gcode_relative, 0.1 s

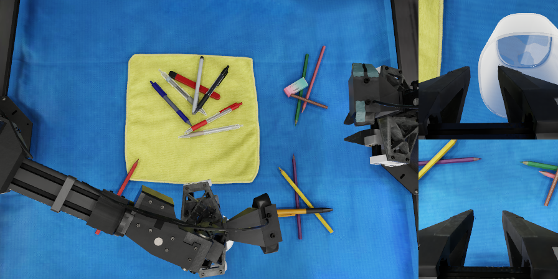R 0 -252 166, 0 37 -93, 100 -4 -1, 25. L -151 -4 86, 21 -9 -97, -96 -19 -19, 23. Camera -162 4 791, 22 -1 -98, 1 -100 2

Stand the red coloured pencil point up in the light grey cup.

T1 G91 G1 X0.0 Y0.0 Z0.0 A0.0 B0.0 C0.0 S25.7
T2 G91 G1 X-0.2 Y0.4 Z7.8 A0.0 B0.0 C0.0 S24.3
